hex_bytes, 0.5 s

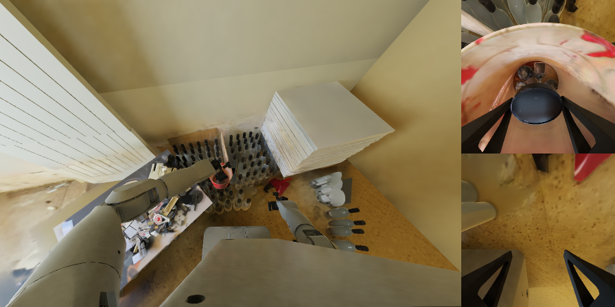R 380 1155 164, -1 100 0, 100 1 1, 89. L -64 918 351, 14 99 7, 54 -2 -84, 77. Base. Camera 1002, 1 86 51, 100 -1 0

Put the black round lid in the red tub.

80080080080080080001D80F7CB8C381A81D7FC983800800800
